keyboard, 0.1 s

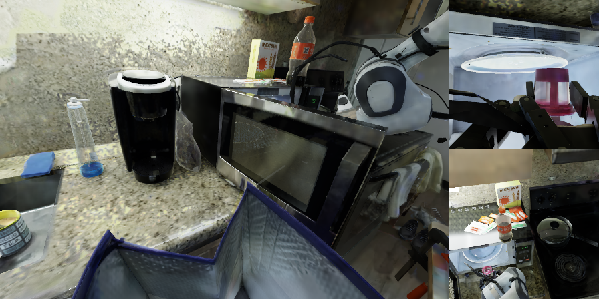R 219 223 609, -71 44 55, -62 -2 -79, 43. Camera 365, 3 43 90, 100 -7 0

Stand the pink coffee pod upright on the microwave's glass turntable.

> a11 f3 w8 x40
